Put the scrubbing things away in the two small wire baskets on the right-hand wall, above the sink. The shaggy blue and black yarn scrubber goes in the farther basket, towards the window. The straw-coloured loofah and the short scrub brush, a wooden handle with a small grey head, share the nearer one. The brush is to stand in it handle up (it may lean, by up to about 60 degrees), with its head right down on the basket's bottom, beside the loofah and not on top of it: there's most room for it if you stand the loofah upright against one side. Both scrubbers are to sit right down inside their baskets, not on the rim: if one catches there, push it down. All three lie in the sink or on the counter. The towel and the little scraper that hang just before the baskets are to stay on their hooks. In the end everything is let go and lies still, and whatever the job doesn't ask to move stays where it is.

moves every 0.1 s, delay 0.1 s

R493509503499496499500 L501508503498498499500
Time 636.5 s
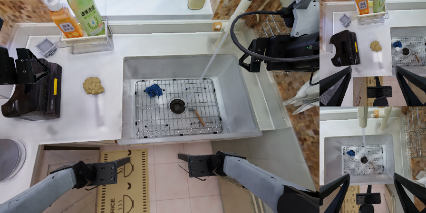C571 R569571307497588547600501504098 L422573298498589546600500504098

R486517506498492498500 L501516507495495499500
R472535511496484496500 L502533515490489497500
R462546514495477494500 L503546522485485496500
R456555515493472492494 L502556524482481495500
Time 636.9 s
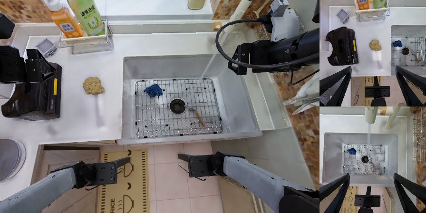C571 R563579310493589544599500514098 L423579301498592540600498509098

R455557516493470491494 L502558524482479496500
R455560517493469491494 L502556523483477497500
R455561516493469491500 L502555523483477497500
R455560516494469491500 L502556523482477497500
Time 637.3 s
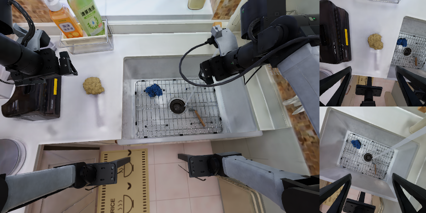C571 R548599316487593535589496545091 L425598309498598519596496527098

R455560516494468491500 L502556524483477497500
R455560515494467491495 L501549525489482498500
R455561515494467492495 L500542525495487500500
R455561515495466492495 L500532520500492501500
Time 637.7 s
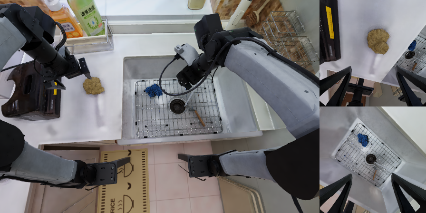C571 R532620322485596523569494572087 L426618315501600498589500546098

R454559517495466493500 L500528515501496501500
R452553522497465494500 L500522507
R449549527499465496500 L500519502
R448550527499464497494 L501513500
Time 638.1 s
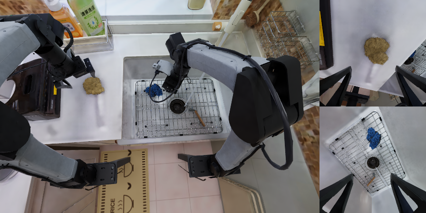C571 R518642326488599508541498591083 L425626320501600500587499550098

R447552526499464497494 L501509500
R450553524498465498495 L501507500
R453554521498467498500 L501506500
R463549518499477500500 L501506500
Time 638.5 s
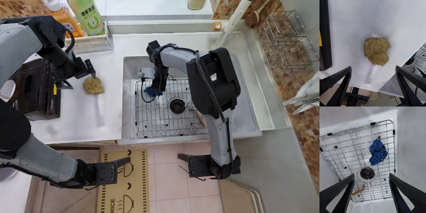C571 R503662335491600500508501600077 L425627320501600500587500550098

R471544515500486501500 L500505500
R481529510501492502500 L500505500
R486518508501495502500 L500504500
R488507506501497502500 L500504500
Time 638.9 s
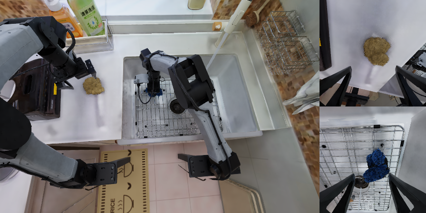C571 R497677338493600496494503600076 L426628320501600499587500550098

R488501506502497503500 L500504500
R490500503501497502500 L500504500
R491500502501498502500 L500504500
R490500502501498502500 L499504500
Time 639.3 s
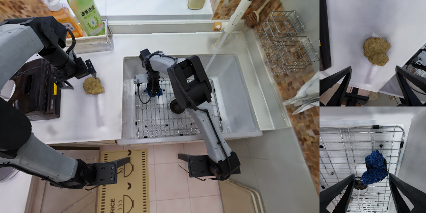C571 R496678339493600497493503600076 L426628320501600499587500550098

R491500502501498502500 L499503500
R491500502501498502500
R491500502501498502500
R491500502501498502500
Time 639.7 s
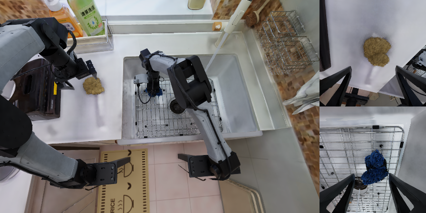C571 R496678339493600497493503600076 L426629320500600499587500550098

R491500502
R492501501
R495501500
R497501500
R498501500
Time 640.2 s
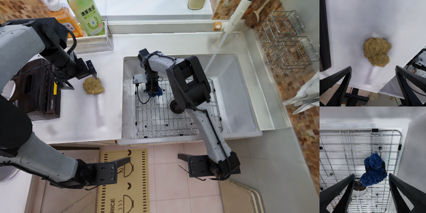C571 R494678339492600498491501600076 L426629320500600499587501550098

R498501500
R498501499
R498501499
hold
R499501499
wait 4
R496508501499499501500 L502507502500502500500
R494516504499497500500 L503514503500505500500
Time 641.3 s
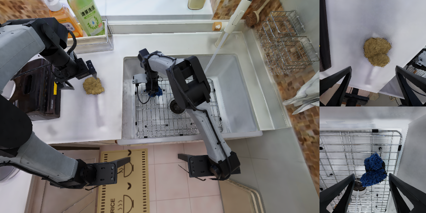C571 R494678340491600498491501600076 L426629320500600499587501550098

R492531504499497500500 L503529503499505500500
R491541503499497500500 L503539503498505500500
R493536500 L501534500498504499500
R495525500 L501524498498503499500
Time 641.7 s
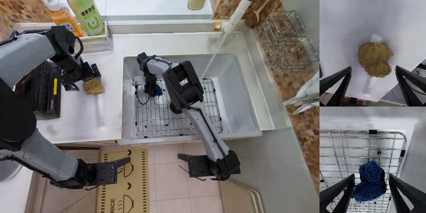C571 R492689341491600497489502599076 L426639322500600499588500548098

R496510502 L500511500
R495502505 L500505502
R496499504501500501492 L500502500500502500492
R498499502501500500492 L500501500500502500492
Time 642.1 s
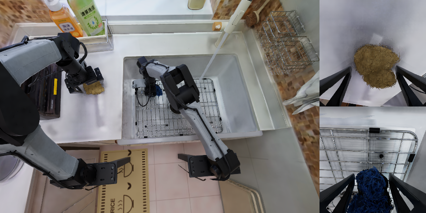C571 R491694341491600497488502599074 L427644322500600498588501547096

R499500500500500500484 L500500500500502500484
R500500500500500500484 L500500500500502500484
R500500500500500500484 L500500500500502500484
R500500500500500500484 L500499500500502500484
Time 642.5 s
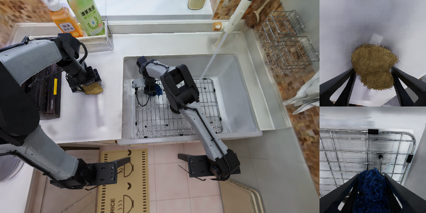C571 R490694341491600497488502599052 L427644322500600498588501547075

R500500500500500499484 L500500500500502500484
R501501500500500499484 L500500500500502500488
R501494499500500499484 L500494500500502500492
R502489497499500499489 L500488500500502500492
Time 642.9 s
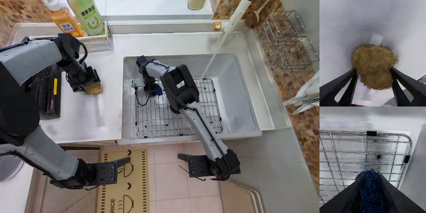C571 R490693342490599498488501599032 L427644322500600498588501547069

R503474497499500499491 L500476501500502500492
R502460499500500499492 L500464504
R500452501501500500492 L499459510505502500490
R496445508504500502490 L499458512507502500490
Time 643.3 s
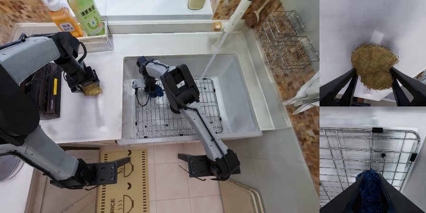C571 R491692340493600494488505599030 L427641320501600493588503547069

R495460509505500502490 L499464510507502500490
R497478505503500501490 L499467511508502500490
R500489501 L499473510507502500490
R501490500 L499476509507502500490
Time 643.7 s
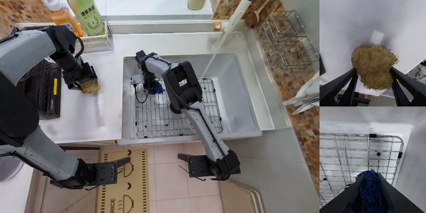C571 R490684342491600496488502599030 L427636320501600493588503547069

R501490500 L499477508507502500490
R500490501 L499478508507501500490
R501490500 L499478508507501500490
R500490500 L499478507506501500490
R501490500 L500478507506501500490
R501490500 L499478508507501500490
R501490500 L499478508507501500490
R501490500 L499478508507501500490
R501490500 L500478507506501500490
R501490500 L499478507506501500490
R501490500 L499478508507501500490
R500500500 L500500500500500500490
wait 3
R501488500500500500505 L502497498500500500505
R502477500 L503496497
R508452499501502500500 L507492494
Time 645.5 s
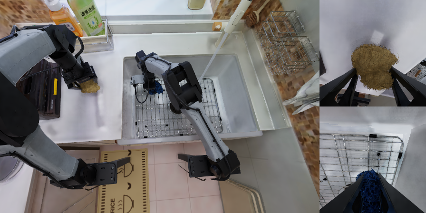C571 R490684341491600496487503599030 L427636320501600493588503547068

R513428501503504500500 L509487493
R524410504510516500500 L510483493502501500500
R532404509517527500500 L511478494503501500500
R549412506519538499500 L511474494504500500500
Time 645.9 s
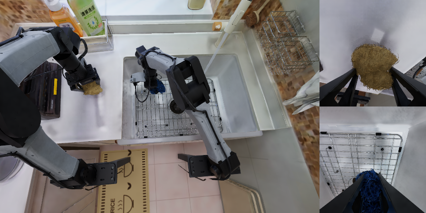C571 R493669338492600497492502600030 L430637318501599490589504545068

R562423503518544497500 L512473495505500500500
R569431499516546497500 L512475494505500500500
R569434498517547498500 L513477494504500500500
R567433498519546499500 L526479491504500500500
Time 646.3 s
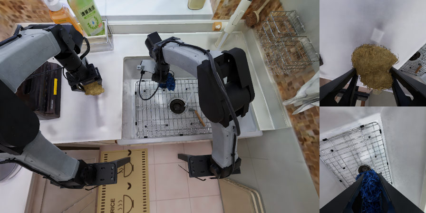C571 R508646337495599516528486595030 L434632316500600490590504544068

R566431498520547500500 L538480488504500500500
R567432497521547501500 L555484487505501499500
R568434496521547502500 L563488487505500499500
R569436493521546503500 L568492486505499499500
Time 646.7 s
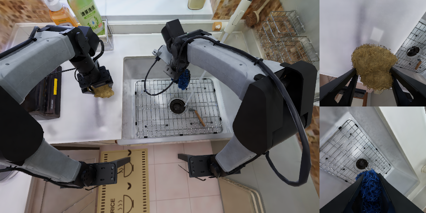C571 R525626336504594534564471571030 L448630312499600491592505540068

R569438491521546503500 L569494488505497498500
R569439489522545504500 L569497489505496498500
R569439489523545504500 L568501490504496497500
R569439487523545505500 L565517492504497497500
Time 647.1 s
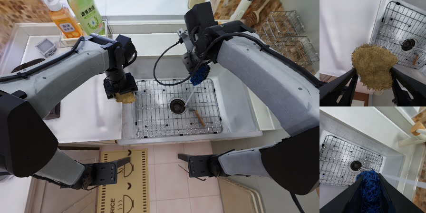C571 R542607334516586549588465533030 L471631306497600493593505535068

R569439487524544505500 L562531495503497497500
R568436488526543506500 L550548495501497498500
R567430489528543506500 L538559494500498499500
R566426488530542506500 L526568494
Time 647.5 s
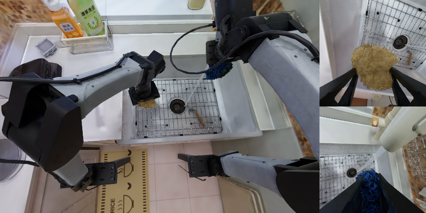C571 R560592332533577554594468489030 L492644305499600499594501534068

R565426487532542506500 L520571493498499501500
R564430484532540506500 L515570495
R563433482531539505500 L511567497499500500500
R558449484526532504500 L507563500
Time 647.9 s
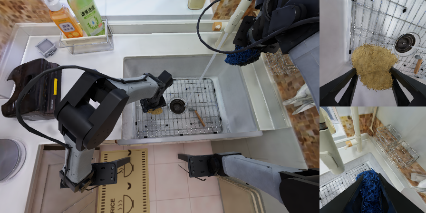C571 R578574331549565558584483449030 L500669304499600499594501533068

R552464487521525502500 L504561502
R540481489514517501500 L504551502
R529490489508511500500 L506540505
R518494488505507499500 L510523510
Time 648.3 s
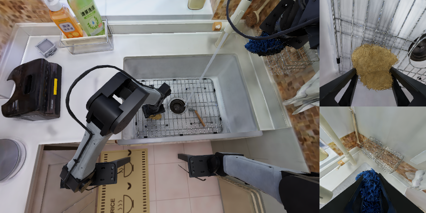C571 R591566332559557558572496430030 L499691302497600496594504533068

R512496488503505499500 L512513512502500497500
R508495488502504499500 L511507510502500498500
R508493488503504499500 L510504509502500498500
R508493488503504499500 L508501508502500498500
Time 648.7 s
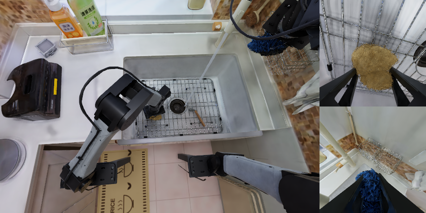C571 R593567332560556557570497429030 L500697303497600496594504533068

R508493488503504499500 L508499508502500498500
R508493488503504499500 L508498509502500498500
R508493488503504499500 L508498508502500498500
R507494489502504499500 L507498508502500498500
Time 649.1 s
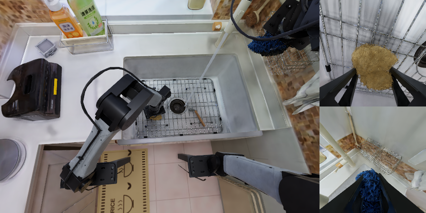C571 R593566331560556557570498429030 L500697303497600496594504533068

R505496493501503500500 L507498508
R504499496 L507498507
R503501497 L507498507
R502501498 L507498507
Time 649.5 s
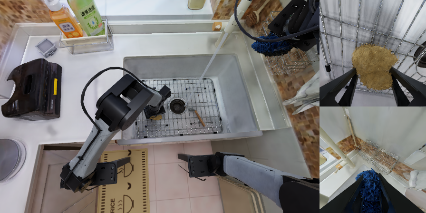C571 R594565329561555557569499428030 L500697303497600496594504533068

R502501498 L507498507
R502501498 L507498507
R502501498 L506498506
R502501498 L503499504
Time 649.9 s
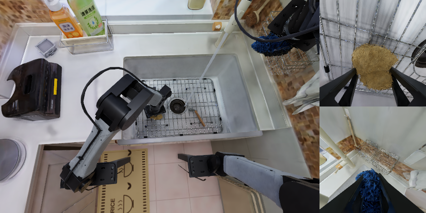C571 R594565329561555557569499428030 L501697305498600498594503533068

R502500498 L501500502
R502499499
R502499499
R502499500
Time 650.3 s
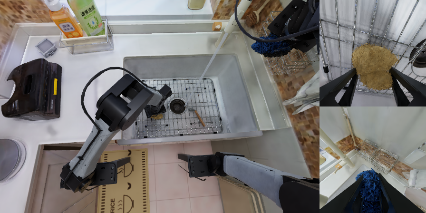C571 R595565329561555557568499427030 L501697305498600498594502533068

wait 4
R509497509502501497500 L500504500
R517494518504502495500 L500508500
R533493536506504491500 L500507499500500500525
R544496551504504488500 L499504499499500500525
R548499556501502489500 L499501499499500500513
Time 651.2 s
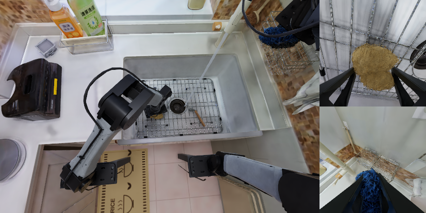C571 R602562336567546558564504423030 L502699305499600498594502533085

R545501553497499490500
R542499552497497492500
R539497554498495493500
R533508551496494495500 L500493498
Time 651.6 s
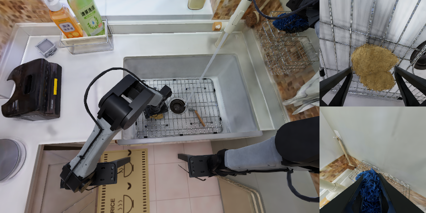C571 R620563353574539555560499420030 L502699306499600499594502533092

R527518546493493498500 L500486499
R515531533488493502500 L500470499
R506538523485492506500 L501454501
R500538516486493507500 L501428503503501497500
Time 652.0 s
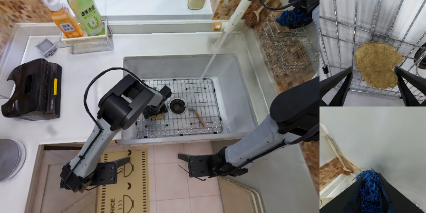C571 R630570364574544552561491421030 L500697304496600495594505533092

R497539514488493507500 L499409505505502496500
R495537515492493505500 L495402503506504496500
R494533512494493504500 L492403501506505497500
R494531509495494503500 L484408499505505499500
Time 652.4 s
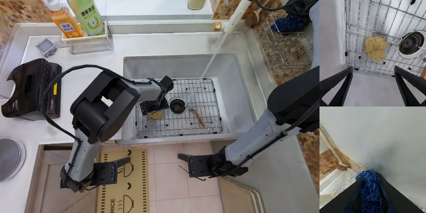C571 R631577366571551548562487423030 L500671303498600497595503531092

R494530508495494503500 L478412498505505499500
R494526506494495503500 L467416498506505499500
R494522505494495503500 L459418499507505499500
R494520505495495503500 L446427496506506500500
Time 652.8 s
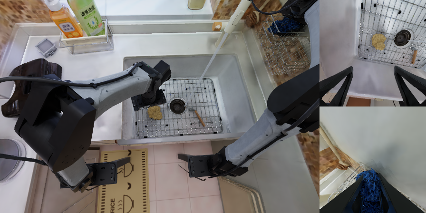C571 R631580367570551549563487423030 L493644301498600499596502528092

R494520505495495503500 L436437493506507500500
R494520505495495503500 L426451489505508501500
R494520505495495502500 L421459487504508502500
R494520505495496502500 L421466485504509502505
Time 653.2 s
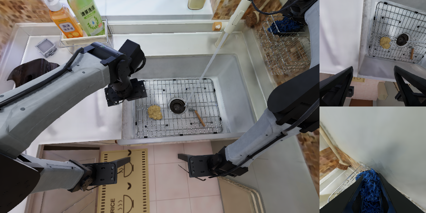C571 R631580367570552549563488424030 L473623299500600503596499527092

R494519505495496502500 L422470484504510502505
R494518504495496502500 L433475484503511502500
R494518505495496502500 L443479485502511502500
R494518505495496502500 L462486488501511502500
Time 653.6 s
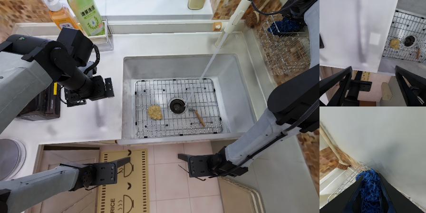C571 R631581367570552549563488424030 L448613296499600506597499525096

R494518505495496502500 L475490490501509501500
R494518505495496502500 L488492492502507501500
R494518505495496502500 L494493494502505500500
R494518505495496502500 L497494494502503500500
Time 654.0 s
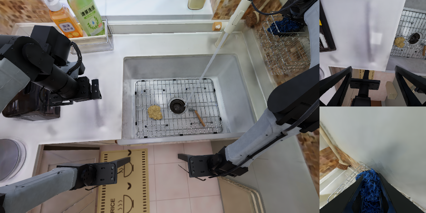C571 R631581367570552549563487424030 L440612294498600505598501519096

R495517504495496502500 L497495494
R497515502496497502500 L497495494
R498512501497498502500 L498494494
R497510501497498502500 L498495494
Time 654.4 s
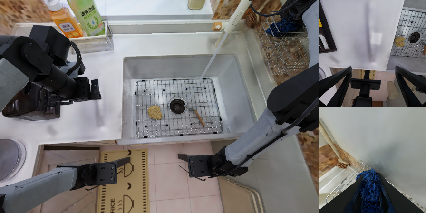C571 R630583367569553549565486425030 L440612294498600505599501517096

R497508502498498502500 L498495494
R497507502 L498495494
R497505501 L498495494
R497504501 L498494494
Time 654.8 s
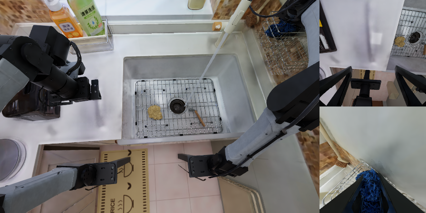C571 R630584367569554549565485425030 L440611294498600506599501517096

R497504501 L498496494
R497504501 L499499496
R497504501 L499502497
R497503501 L499502497
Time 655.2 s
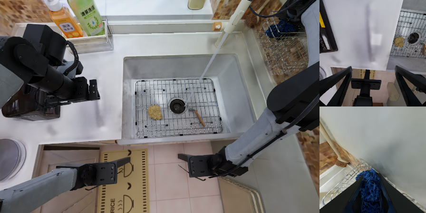C571 R630584367568554549565485426030 L440610294499600508599500517096

R498503501 L499502497
R498503501 L499502497
R498503501 L499502497
R498502501 L500501497
R498503501 L500501498
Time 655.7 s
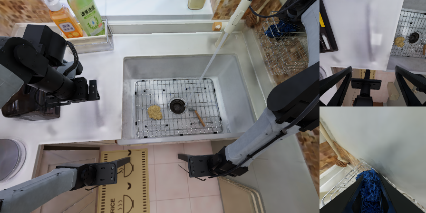C571 R630584367568555549565485426030 L439610293498600507599500517096

R498502501
R498502501
R498502501
R498502501
R498502501
R498502501
R499502501
R499502501
R498501501
R498501501
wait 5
R499503501500500500490
R499505501
R499505500500500500514
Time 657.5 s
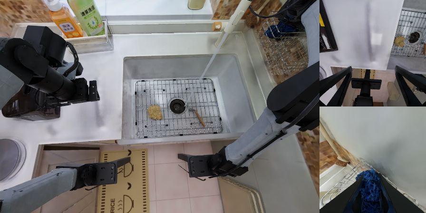C571 R630585367568555549565485426030 L439610293498600507599500517096

R499505500500500500514
R499502500500500500510
R501496501
R501495500
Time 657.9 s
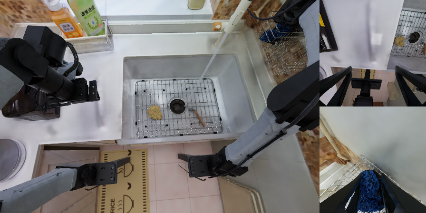C571 R630588367566557549567485427043 L439610293498600507599500517096

R501495500
R497488497
R492481493
R480471484
R469461477503501498500
R454463462505501504500
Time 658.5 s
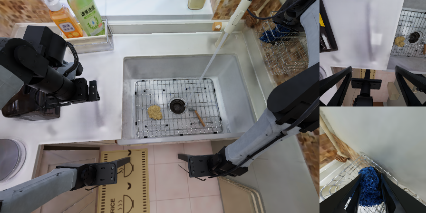C571 R627587364565560547567483428043 L439610293498600507599500517096

R447465449508503510500
R443475442508501513500
R440487446507497514500
R439499452502492512500
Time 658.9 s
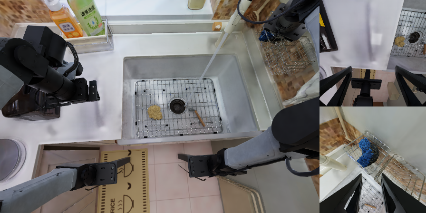C571 R608585348556569546571488431043 L439610293498600507599500517096

R439506456498487510500
R439511460496484508500
R439514462495482507500
R439519466494481505500
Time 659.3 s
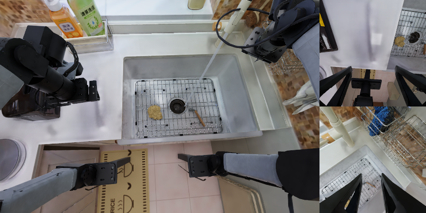C571 R586593331538581544583491445043 L439610293498600507599500517096

R439523469494481505500
R441530475492481504508
R442534479492481504508
R444539486491481504512
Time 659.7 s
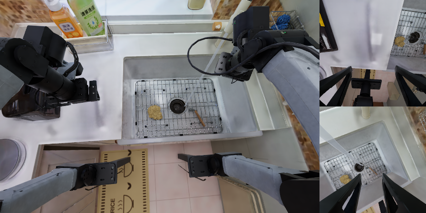C571 R564607319523590537594490468049 L439610293498600507599500517096

R445543491491482504509
R445548497490482504512
R445553496489482503508
R445554497489483503512
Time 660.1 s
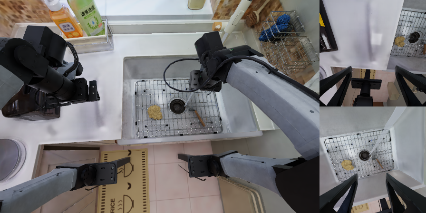C571 R545624314511596525599491492064 L439610293498600507599500517096

R445553497489483503508
R445553498488483502512
R444553499488482502508
R439549505490482503512
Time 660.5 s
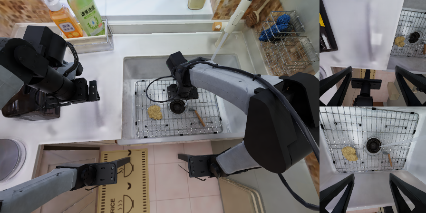C571 R529646308508600505599491513080 L439610293498600507599500517096

R436546510492482504508
R438547511493483504512
R442550511492483504508
R455546513496489504500
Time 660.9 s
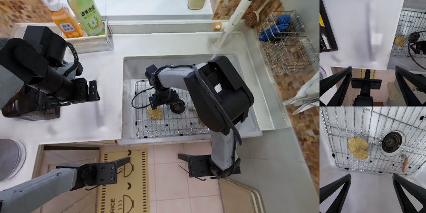C571 R511666306509599488594496533095 L439610293498600507599500517096

R466541515501494504500
R478527517505497504500
R482516519507498504500
R486504518507499504500
